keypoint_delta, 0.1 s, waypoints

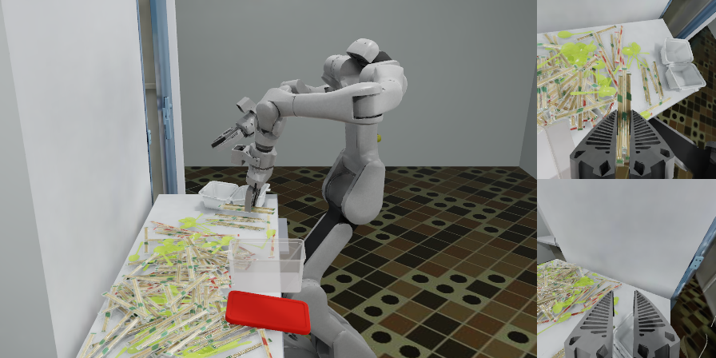R -193 598 2006, -78 47 -41, -47 0 88, 44. L -58 702 1671, -18 93 31, 41 -21 89, 27. Camera 860, 0 34 94, 100 0 0

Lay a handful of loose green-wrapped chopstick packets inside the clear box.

R500501500503500496498500504 L534479380507503491517501509
